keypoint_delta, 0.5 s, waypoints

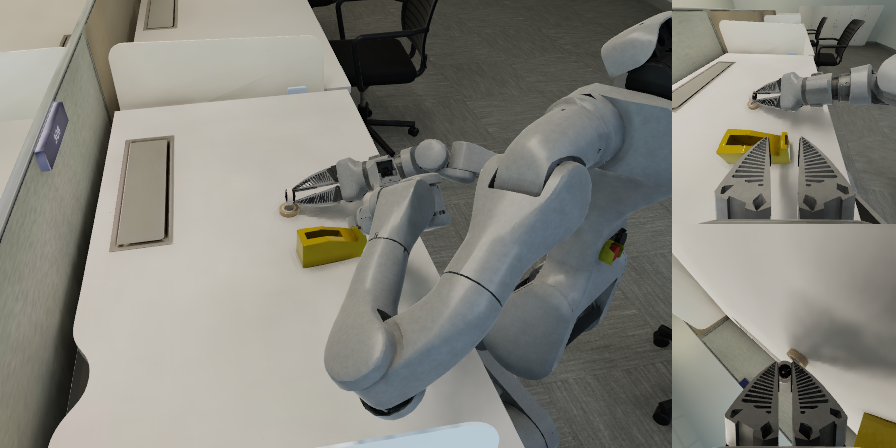R -90 818 1130, -92 38 11, 19 65 -73, 22. L 58 762 964, -23 67 71, 95 0 31, 52. Camera 860, 0 63 78, 100 0 0

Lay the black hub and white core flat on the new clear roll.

R498499498501502495499496502 L501501499505500502496500499
